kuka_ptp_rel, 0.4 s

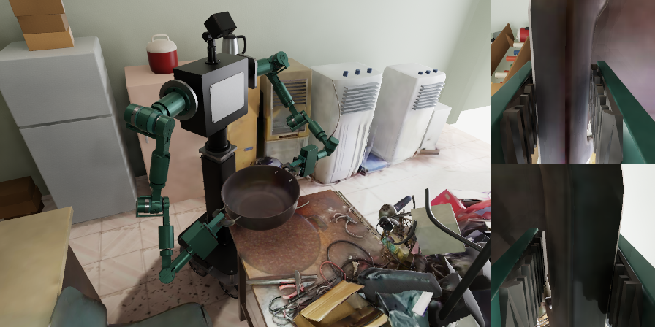R joints -101 80 140 -47 105 131 142, 293 -353 157, 18 91 37, -11 -35 93, 26. L joints 55 76 -54 -48 -134 74 -159, 378 82 193, -21 -97 12, 1 -12 -99, 23. Torso joints 10. Base. Camera 868 -1000 1015, -48 67 -56, 82 58 0

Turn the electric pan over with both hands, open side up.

R: PTP_REL {A1 -0.25, A2 -0.79, A3 -0.21, A4 2.12, A5 -0.24, A6 0.12, A7 1.14}
R: GRIP(0.0)
L: PTP_REL {A1 -0.15, A2 -1.58, A3 6.21, A4 -0.18, A5 -6.80, A6 -2.71, A7 1.94}
L: GRIP(0.0)
